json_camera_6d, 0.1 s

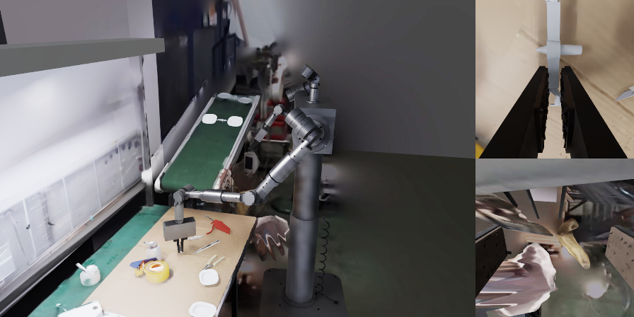R 91 -80 2345, -54 75 38, 16 -35 92, 78. L -282 444 1759, -4 91 41, 93 -11 34, 8. Camera 1053, 0 -94 -34
{"right": {"position": [0.091, -0.080, 2.345], "rotation": [-0.825, -0.561, -0.074, 0.158, -0.354, 0.922], "gripper": 0.078}, "left": {"position": [-0.282, 0.444, 1.759], "rotation": [-0.358, -0.399, 0.845, 0.933, -0.112, 0.342], "gripper": 0.008}}

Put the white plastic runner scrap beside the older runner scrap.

{"right": {"position": [0.091, -0.082, 2.347], "rotation": [-0.824, -0.561, -0.073, 0.160, -0.354, 0.921], "gripper": 0.078}, "left": {"position": [-0.285, 0.434, 1.786], "rotation": [-0.490, -0.385, 0.782, 0.869, -0.155, 0.469], "gripper": 0.003}}
